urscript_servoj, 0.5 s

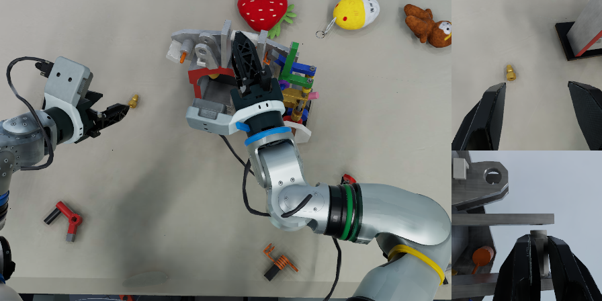R joints -77 -49 72 -31 -15 67 -5, 392 -60 247, 95 27 14, -16 4 99, 14. L joints -40 58 1 -8 -63 75 -1, 376 145 115, 65 -41 -64, -45 -89 12, 52. Camera 80 -42 663, 36 0 -93, 0 -100 0
servoj([-1.3362, -0.8509, 1.2598, -0.5487, -0.2685, 1.1667, -0.0863]) # right
rq_move(212) # right
servoj([-0.7058, 1.0091, 0.0127, -0.1446, -1.1073, 1.3029, -0.0096]) # left
rq_move(95) # left

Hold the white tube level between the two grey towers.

servoj([-1.3351, -0.8562, 1.2609, -0.5441, -0.2702, 1.1627, -0.0885]) # right
rq_move(255) # right
servoj([-0.8463, 0.8443, -0.0647, 0.0231, -1.1469, 1.4707, 0.3354]) # left
rq_move(100) # left
